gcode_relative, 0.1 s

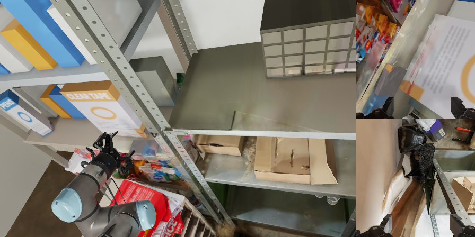R 372 -360 428, 47 1 -88, -1 100 1, 87. L 493 544 308, 90 8 -43, 36 45 82, 87. Camera 140 -3 929, 54 43 -73, 24 -90 -35

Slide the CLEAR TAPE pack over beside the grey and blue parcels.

T2 G91 G1 X3.6 Y-4.2 Z-2.3 A2.3 B0.7 C-1.1 S55.2
